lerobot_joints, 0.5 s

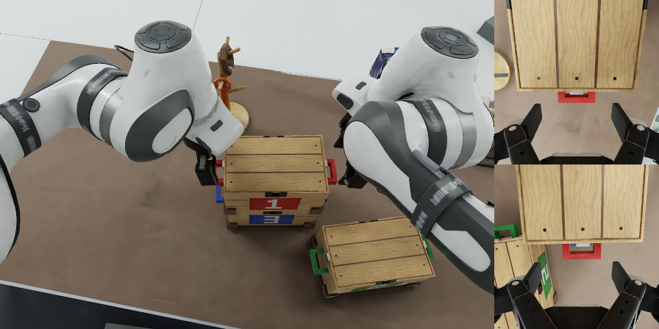R joints 24 0 1 -109 8 112 -77, 501 -129 239, -2 15 -99, 99 17 0, 84. L joints -4 -9 -27 -117 -9 112 54, 458 134 238, 2 -9 -100, -98 -19 0, 84. Camera 147 0 880, 44 9 -89, 19 -98 -1
{"right_j1.pos": 23.7, "right_j2.pos": -0.3, "right_j3.pos": 1.0, "right_j4.pos": -109.2, "right_j5.pos": 8.5, "right_j6.pos": 112.0, "right_j7.pos": -76.7, "right_grip.pos": 95, "left_j1.pos": -4.5, "left_j2.pos": -8.9, "left_j3.pos": -27.4, "left_j4.pos": -116.8, "left_j5.pos": -8.6, "left_j6.pos": 112.4, "left_j7.pos": 53.7, "left_grip.pos": 96}

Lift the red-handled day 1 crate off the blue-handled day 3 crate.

{"right_j1.pos": 23.5, "right_j2.pos": 1.6, "right_j3.pos": 1.4, "right_j4.pos": -108.2, "right_j5.pos": 10.0, "right_j6.pos": 112.9, "right_j7.pos": -78.0, "right_grip.pos": 95, "left_j1.pos": -4.2, "left_j2.pos": -8.8, "left_j3.pos": -27.5, "left_j4.pos": -117.4, "left_j5.pos": -9.5, "left_j6.pos": 113.6, "left_j7.pos": 54.5, "left_grip.pos": 96}
